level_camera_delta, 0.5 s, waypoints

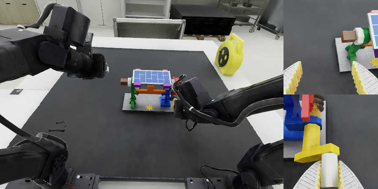R 183 436 435, 2 65 76, 100 -1 -2, 14. L -135 271 433, 15 63 76, 99 -10 -12, 49. Camera 522, 2 65 76, 100 -4 0

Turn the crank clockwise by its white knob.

R486499498498500500496 L500500500500500500501
